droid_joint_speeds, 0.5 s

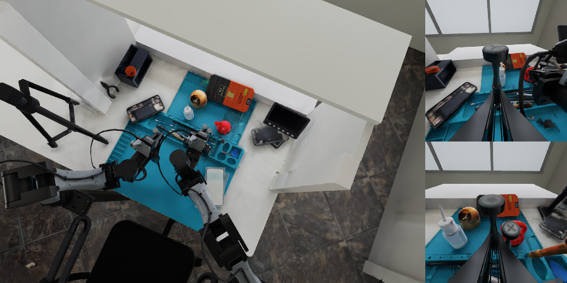R joints 56 141 92 28 54 16, 448 10 92, 98 -1 -21, 0 -100 1, 10. L joints -50 102 35 53 -41 -10, 354 148 136, 97 -14 -18, -14 -99 1, 10. Camera 236 -111 1098, 18 8 -98, 42 -91 0

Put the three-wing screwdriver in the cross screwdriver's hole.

[0.00, 0.00, 0.00, 0.00, 0.00, 0.00, 1.00, 0.00, 0.00, 0.00, 0.00, 0.00, 0.00, 1.00]
